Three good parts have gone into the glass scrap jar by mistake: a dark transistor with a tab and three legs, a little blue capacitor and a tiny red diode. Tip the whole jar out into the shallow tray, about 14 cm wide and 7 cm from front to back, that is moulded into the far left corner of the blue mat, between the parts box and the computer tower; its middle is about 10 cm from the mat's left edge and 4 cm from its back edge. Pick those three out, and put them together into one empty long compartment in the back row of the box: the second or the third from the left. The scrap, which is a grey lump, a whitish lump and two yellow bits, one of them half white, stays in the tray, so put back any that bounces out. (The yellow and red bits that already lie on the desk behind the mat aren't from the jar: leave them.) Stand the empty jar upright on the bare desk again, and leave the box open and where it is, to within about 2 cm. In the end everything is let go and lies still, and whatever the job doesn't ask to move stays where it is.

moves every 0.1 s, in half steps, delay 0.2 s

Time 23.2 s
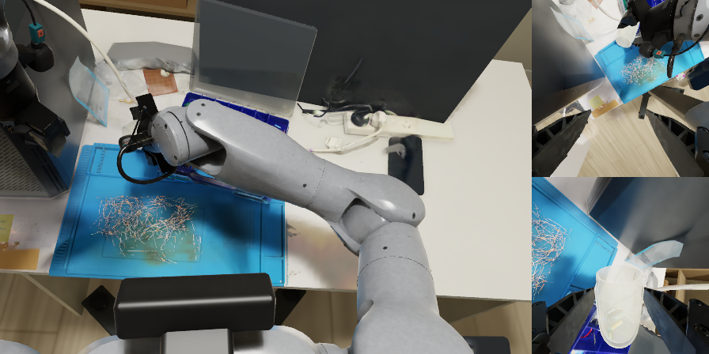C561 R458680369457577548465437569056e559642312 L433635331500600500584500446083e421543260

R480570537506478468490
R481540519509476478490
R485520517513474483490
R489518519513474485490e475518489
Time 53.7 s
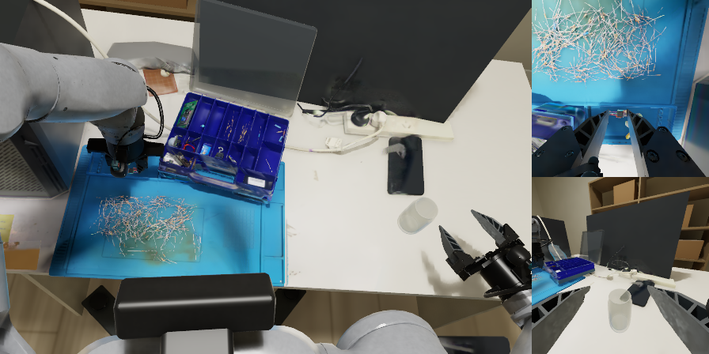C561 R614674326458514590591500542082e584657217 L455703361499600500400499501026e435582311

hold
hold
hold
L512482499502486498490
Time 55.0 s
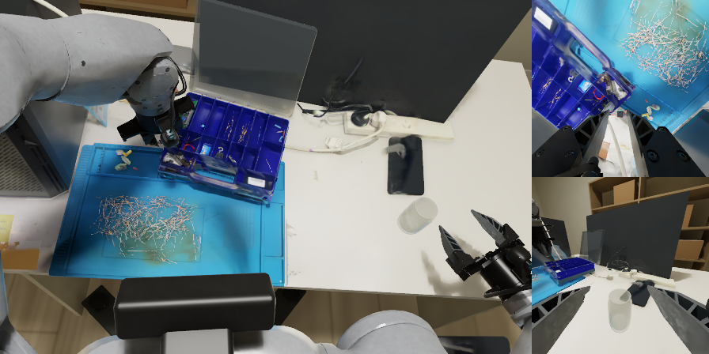C561 R614674326458514590591500542082e584657217 L473684370506599512417512445026e440573307

L552496572509450490490
L548498574508450492490
L544500572508452492490
L544504570509452490490e537566520
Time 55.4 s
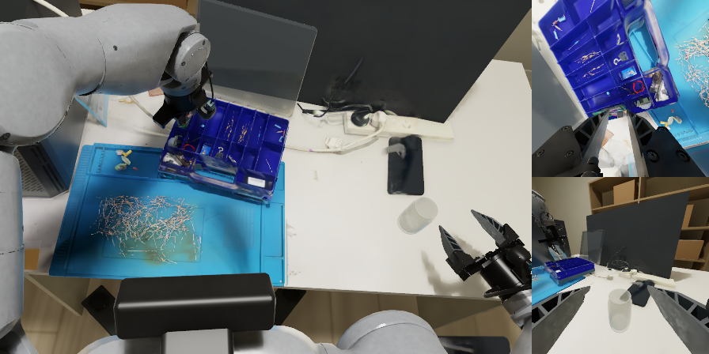C561 R614674326458514590591500542082e584657217 L484682384507598521444521420026e446581311

L528534545506472494490e525568517
L519562519500492496490
L506560504
L502540502
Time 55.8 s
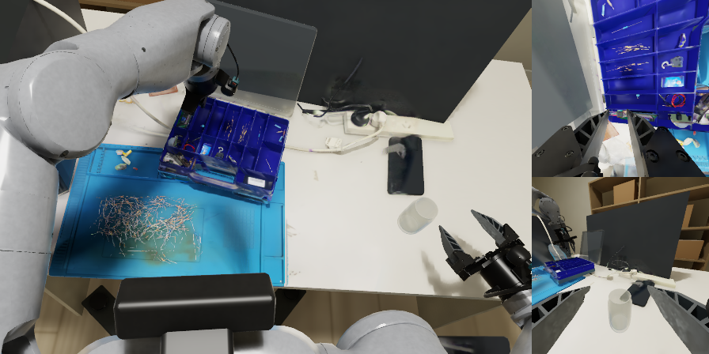C561 R614674326458514590591500542082e584657217 L490686395506596527467528410026e453592315

L500530502
L502532502
L502522500500500500514
L500508500500500500508
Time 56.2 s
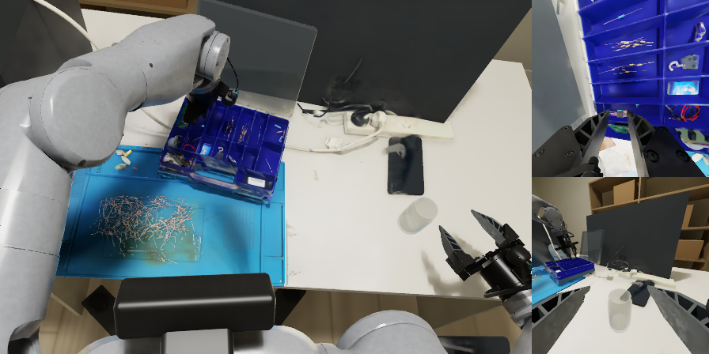C561 R614674326458514590591500542082e584657217 L490694396506596527468527409026e454598316

L500500504502500500506
hold
hold
hold
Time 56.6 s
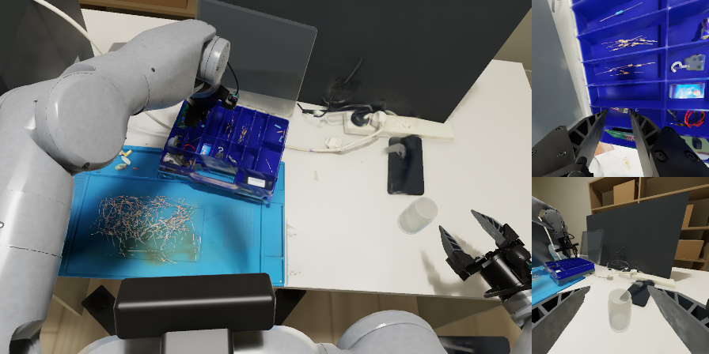C561 R614674326458514590591500542082e584657217 L491695396506596527468527409034e455600316

L500484500
L500468500
L500444502
L500434502
L502440502
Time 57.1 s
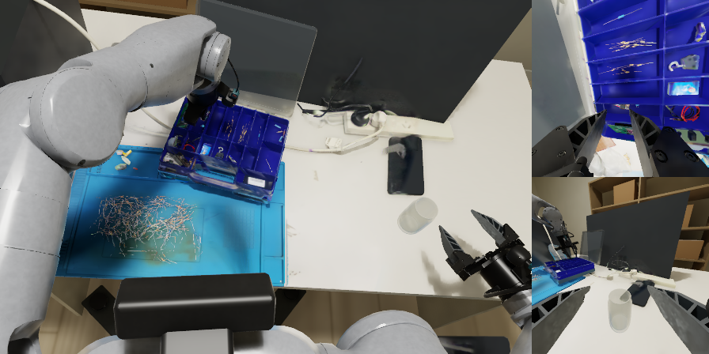C561 R614674326458514590591500542082e584657217 L490692396505596527467527409034e454597316

L502452502
L502474498e490492499
L502488500e490500500
L504500498
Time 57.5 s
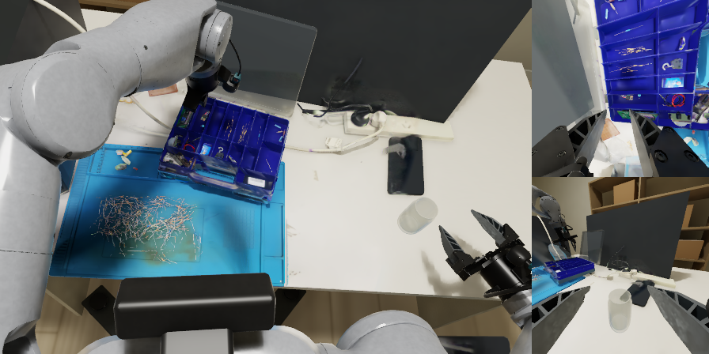C561 R614674326458514590591500542082e584657217 L490681396505596527467528410034e453591315

L502504498
hold
hold
hold
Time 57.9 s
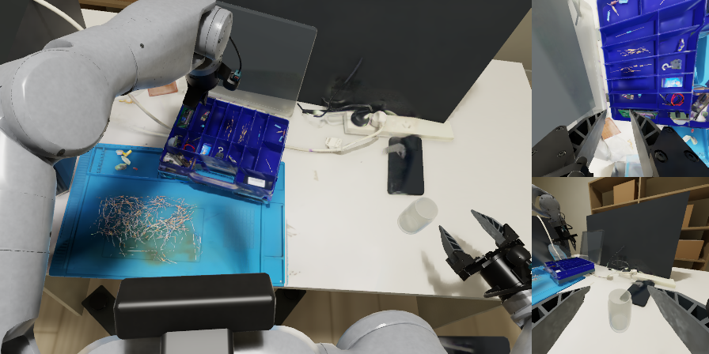C561 R614674326458514590591500542082e584657217 L491680396506596527468528410034e451591315

L485504475496500500479
L469508447492500502479
L448510422488500503489
L437512407486500503500
L421522410486498503500
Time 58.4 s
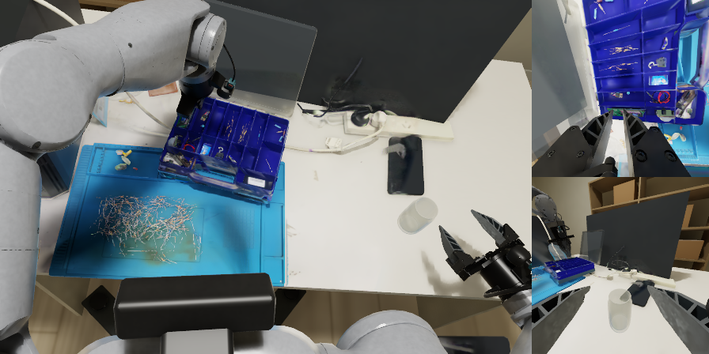C561 R614674326458514590591500542082e584657217 L486682389505597523467524409014e446587314

L414528418486498503500e419484480
L403542437484498503500e421504486
L401550447484498501500
L418564464484498503500
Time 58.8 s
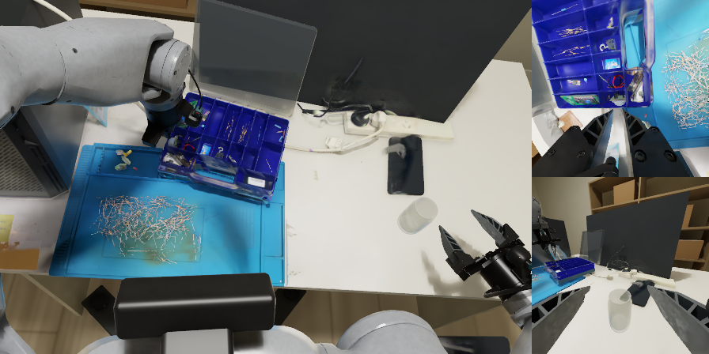C561 R614674326458514590591500542082e584657217 L471687372502599514467514407014e433582310

L439572475484498503500
L463566488488498503500
L476558493490498502500
L492532498494500502500
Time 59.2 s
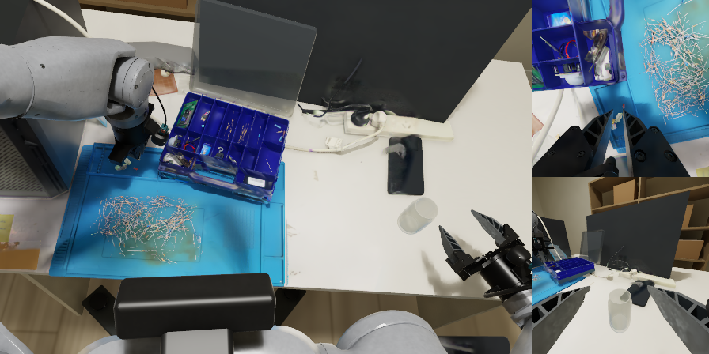C561 R614674326458514590591500542082e584657217 L456699366501600503468504405014e426587310

L496512500
Le494506500
Le492506498
hold
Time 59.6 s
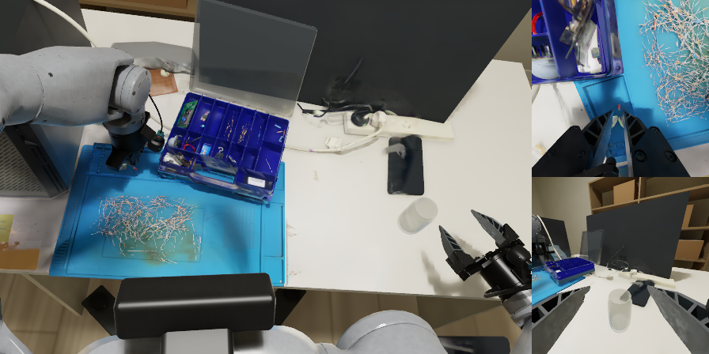C561 R614674326458514590591500542082e584657217 L454705366500600500468500405014e427591312

hold
hold
hold
hold
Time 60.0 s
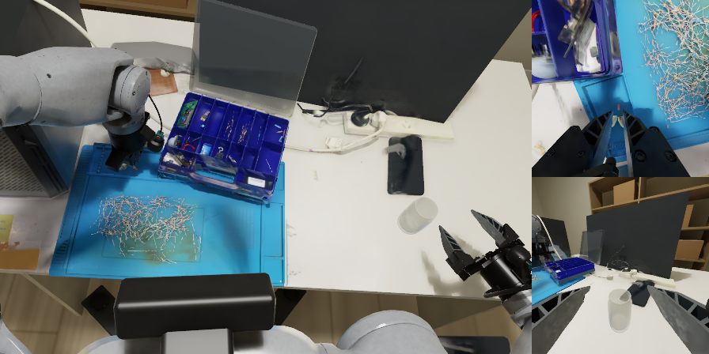C561 R614674326458514590591500542082e584657217 L454705365500600500468500405014e426592312

L502504498
L502508496
L502514494
L502516494
L500514496
L500514498
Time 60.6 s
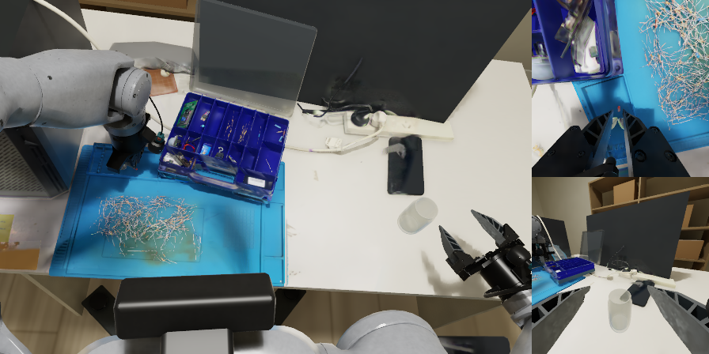C561 R614674326458514590591500542082e584657217 L454706365500600500468500405014e426593312

L500514500
L500514498
L500512498
L500510500
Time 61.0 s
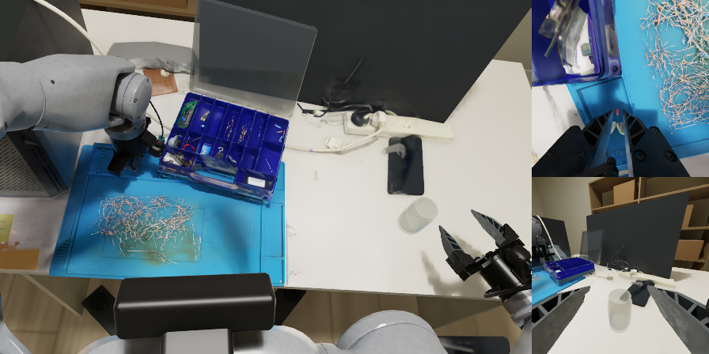C561 R614674326458514590591500542082e584657217 L454709365500600500468500405014e426594313

L500512500
L500500500
L500500500
hold
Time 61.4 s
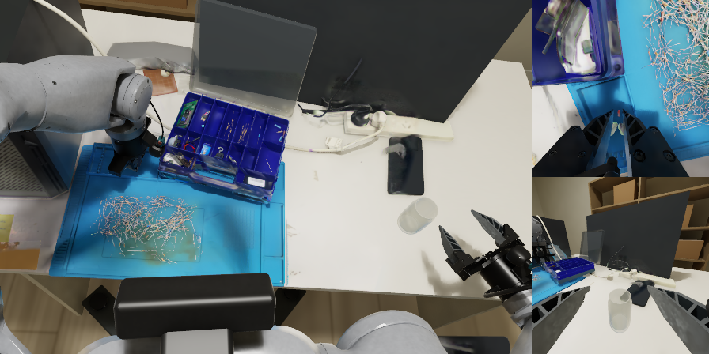C561 R614674326458514590591500542082e584657217 L455710366500600500468500405013e426595313

hold
L500502498500500500488
L500500498500500500488
L500490498
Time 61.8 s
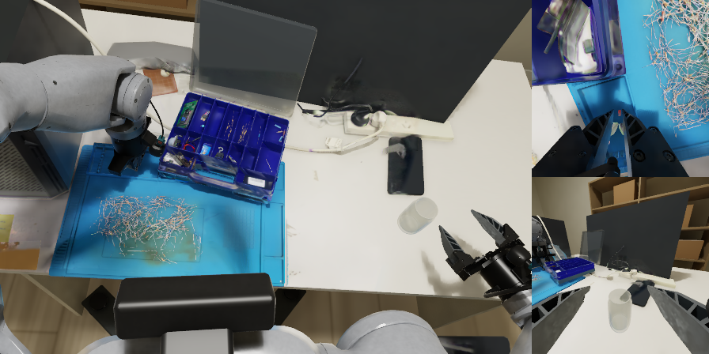C561 R614674326458514590591500542082e584657217 L455710366500600500468500405009e427595313

L500478498
L500446502
L500424502
L502446506
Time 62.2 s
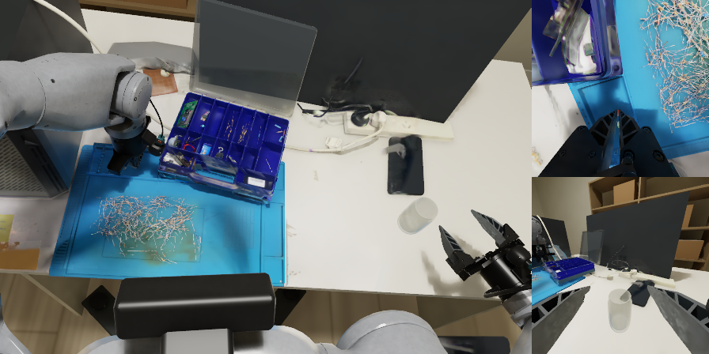C561 R614674326458514590591500542082e584657217 L454707365500600500468500405003e426593312

L502480504
hold
hold
hold
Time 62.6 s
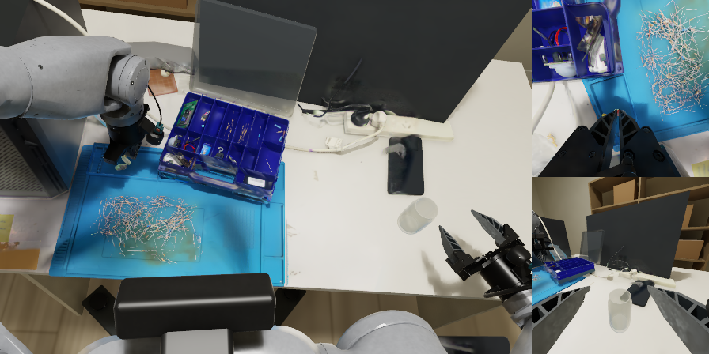C561 R614674326458514590591500542082e584657217 L454699366500600500468500405003e425587310

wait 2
L516476499504500500499
L532452500508500498499
L561434511514502495499
L575428520518500495499
L592448537520502495499
L597470553518502497499
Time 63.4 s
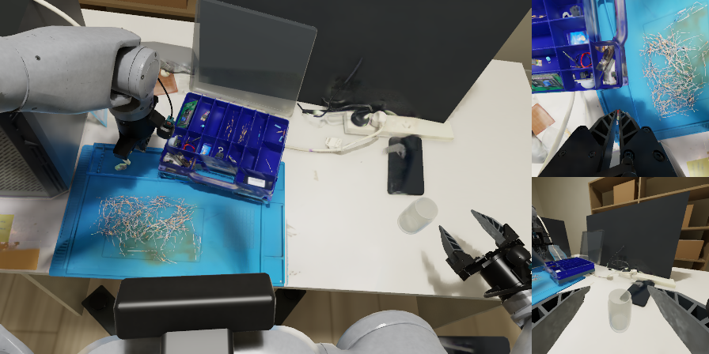C561 R614674326458514590591500542082e584657217 L462689366501600507469507405003e426583309

L592486570518502497499e553532525
L582492582518502495499e555544527
L566508579514500495499
L556520575514500497499
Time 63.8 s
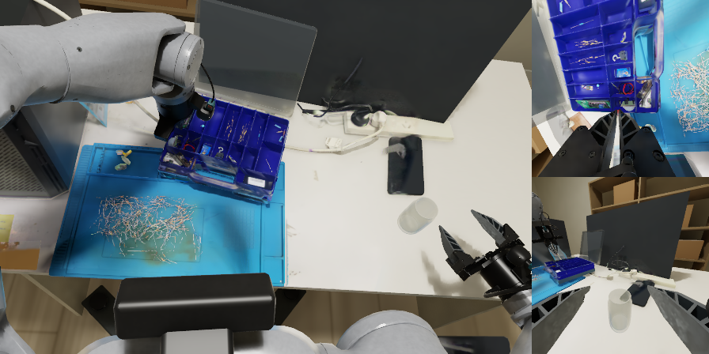C561 R614674326458514590591500542082e584657217 L480683378504598520468520407003e435584311

L532542542508500500499
L513554515
L500550502
L500536500
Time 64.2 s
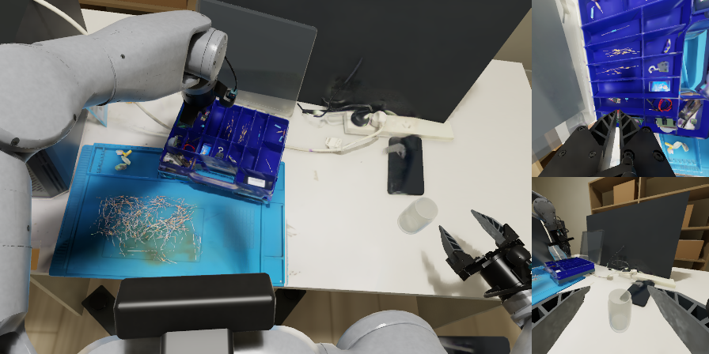C561 R614674326458514590591500542082e584657217 L489687390506596527469527409003e444592315

L500528502
L500528502
L500520502500502500514e496520502
L500508500500502500510e494512502
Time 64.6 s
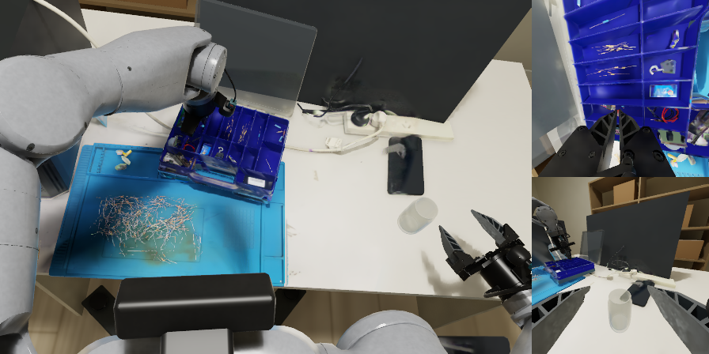C561 R614674326458514590591500542082e584657217 L489694390506596527469527409003e445597316

L500502500500500498506
hold
hold
hold
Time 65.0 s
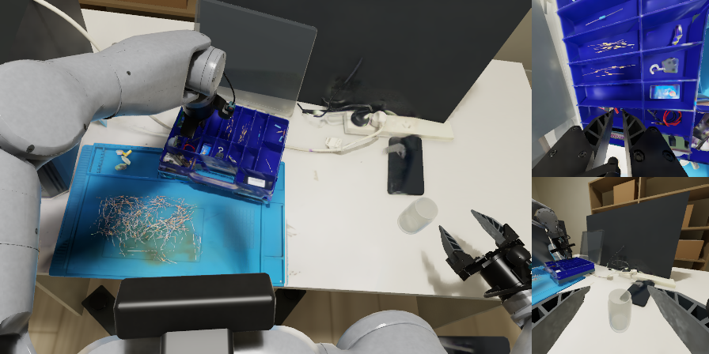C561 R614674326458514590591500542082e584657217 L489696390506596527469527409013e445599316

L502480502
L500458500
L498424496500500500540
L496408490500498500540
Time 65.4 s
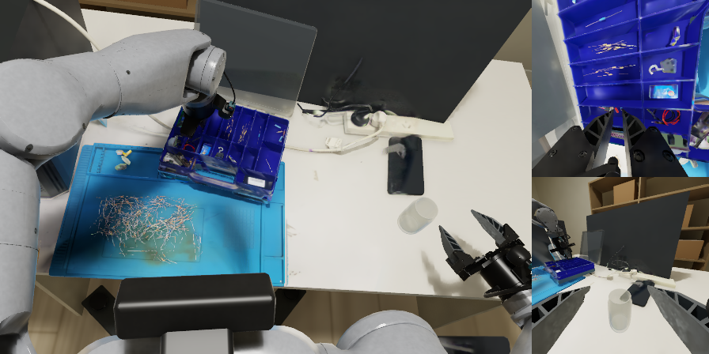C561 R614674326458514590591500542082e584657217 L489694389506596526468527409013e444597316

L495396472502498500540
L490396450502500500538
L490410450500502500525e446440471
L490426460500500500510e457458474
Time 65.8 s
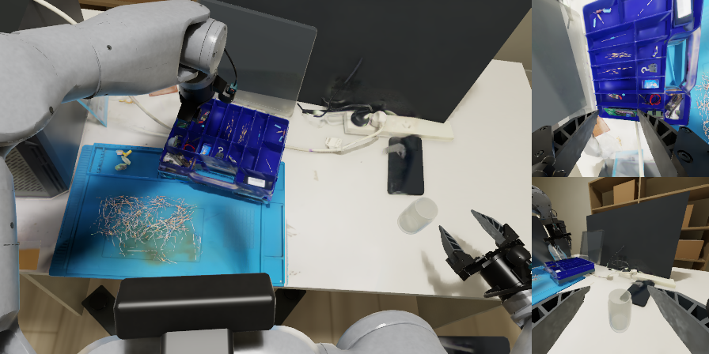C561 R614674326458514590591500542082e584657217 L488677385505596526469527409065e439586313

L497460480
L500484494
hold
hold
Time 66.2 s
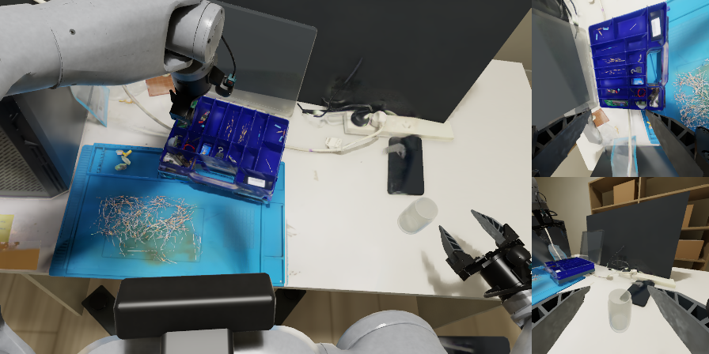C561 R614674326458514590591500542082e584657217 L487665379506596527469527409082e433578309

hold
hold
hold
hold
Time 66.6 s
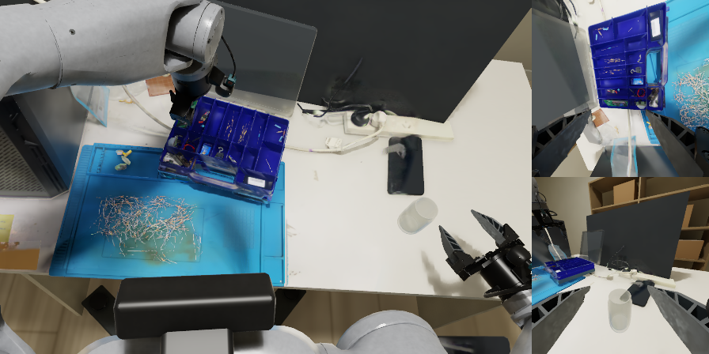C561 R614674326458514590591500542082e584657217 L487665379506596527469527409082e433578309

hold
hold
hold
hold
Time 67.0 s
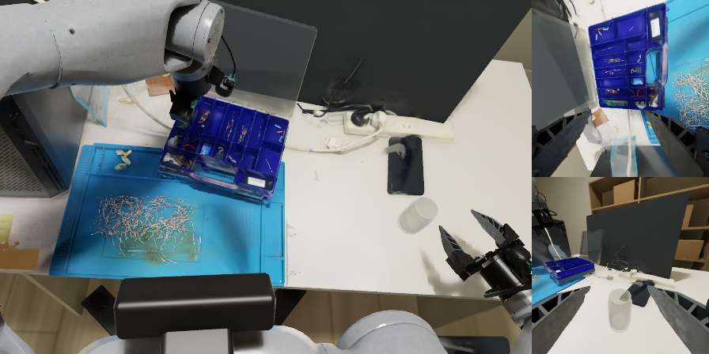C561 R614674326458514590591500542082e584657217 L487665379506596527469527409082e433578309

hold
hold
hold
hold
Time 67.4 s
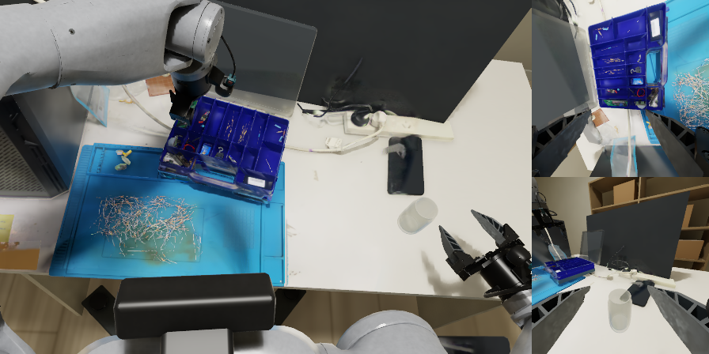C561 R614674326458514590591500542082e584657217 L487665379505596526469527409082e433578309

done
